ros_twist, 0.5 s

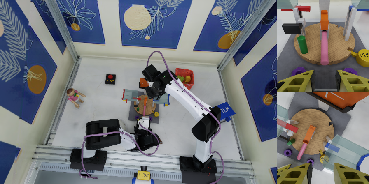R 335 -32 190, 29 6 -95, 41 -91 7, 26. L 230 10 52, 95 -4 -31, -4 -100 1, 25. Camera -119 40 946, 52 2 -85, 7 -100 2

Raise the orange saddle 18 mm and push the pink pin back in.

right_twist: {linear: {x: -0.039, y: 0.065, z: -0.065}, angular: {x: 0.09, y: 0.01, z: -0.44}}
right_gripper: {position: 0.025}
left_twist: {linear: {x: 0.000, y: 0.000, z: 0.000}, angular: {x: 0.00, y: 0.00, z: 0.00}}
left_gripper: {position: 0.025}
